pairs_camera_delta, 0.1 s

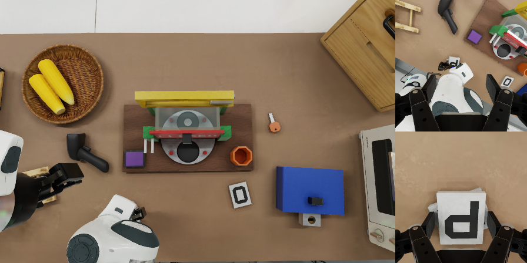R -228 277 829, -2 13 99, 94 -34 6, 74. L -253 107 461, 1 13 99, 85 -52 6, 77. Camera 870, -1 -13 -99

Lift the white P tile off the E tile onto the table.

R: position x=+0 y=+0 z=+0 rotation rx=+0.0 ry=+0.0 rz=-0.1 grip=-3 | L: rotation rx=-0.1 ry=+0.0 rz=+0.1 grip=+1
